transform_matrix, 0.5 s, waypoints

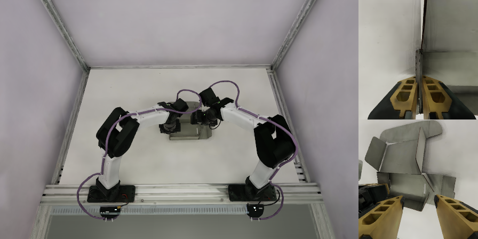R 321 -91 83, 24 29 -93, 5 -96 -29, 54. L 307 56 26, 19 2 -98, 2 -100 -2, 7. Camera -157 11 955, 49 0 -87, -1 -100 0
right matrix: 0.970 0.055 0.239 0.321 -0.018 -0.956 0.292 -0.091 0.244 -0.288 -0.926 0.083; gripper: 0.054
left matrix: 0.981 0.022 0.195 0.307 0.018 -1.000 0.024 0.056 0.195 -0.020 -0.981 0.026; gripper: 0.007

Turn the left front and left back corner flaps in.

right matrix: 0.982 0.029 0.184 0.315 -0.021 -0.964 0.265 -0.096 0.186 -0.264 -0.946 0.065
left matrix: 0.980 0.022 0.196 0.307 0.018 -1.000 0.024 0.056 0.196 -0.020 -0.980 0.026; gripper: 0.006
